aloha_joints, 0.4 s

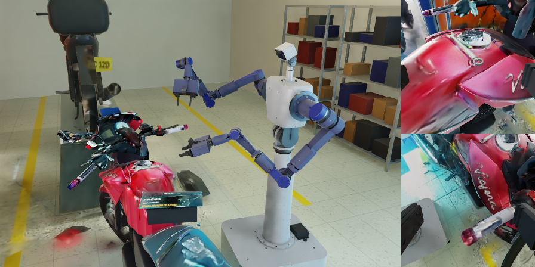R joints -26 81 79 -85 56 116 -26, 556 -155 1246, 24 56 -79, 91 -40 -1, 67. L joints 55 101 -63 -95 5 63 -12, 629 180 1082, 87 -32 -37, -34 -94 0, 82. Base. Head 0 30. Camera 934 1843 1800, -22 -91 -34, -97 23 0
[0.952, 1.754, -1.106, -1.655, 0.081, 1.108, -0.204, 1.00, -0.446, 1.409, 1.373, -1.485, 0.983, 2.020, -0.461, 0.81, 0.000, 0.000, 0.000, 0.000, 0.524]

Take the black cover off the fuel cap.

[0.953, 1.754, -1.106, -1.655, 0.081, 1.108, -0.204, 1.00, -0.446, 1.410, 1.373, -1.485, 0.983, 2.020, -0.461, 0.80, 0.020, 0.000, -0.014, 0.000, 0.524]
